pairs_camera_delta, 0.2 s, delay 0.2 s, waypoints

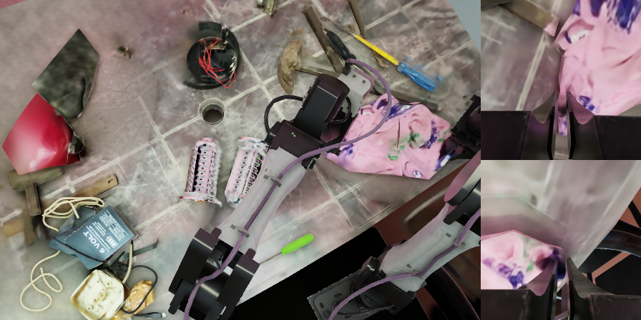R 419 -17 1003, 1 25 97, 77 62 -17, 9. L 198 -55 1004, 58 -22 78, 73 55 -39, 9. Camera 985, 0 -25 -97

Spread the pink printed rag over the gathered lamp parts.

R: position x=-29 y=-7 z=-10 rotation rx=-0.4 ry=-1.1 rz=-0.3 grip=-9 | L: position x=+15 y=+7 z=-4 rotation rx=-1.8 ry=-1.5 rz=+0.8 grip=-9
